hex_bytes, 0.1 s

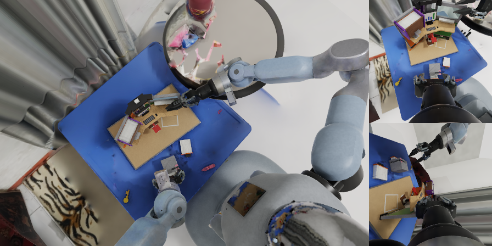R -55 1071 220, -90 15 -40, -21 -97 10, 19. L -61 1173 -15, -7 94 33, 95 -3 30, 78. Camera 1304, 0 99 15, 100 0 0

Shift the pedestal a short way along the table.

800800800800800800CE47E981882B8247CC7D23E2
